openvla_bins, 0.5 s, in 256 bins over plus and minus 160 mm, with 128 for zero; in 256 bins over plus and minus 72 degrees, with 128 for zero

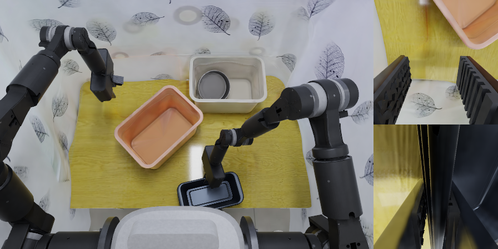R 82 228 1119, -17 65 74, 20 76 -62, 12. L -261 -119 947, 1 34 94, 4 94 -34, 36. Camera 1182, -2 -34 -94

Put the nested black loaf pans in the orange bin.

119 106 99 132 126 125 0 123 129 128 128 129 128 115
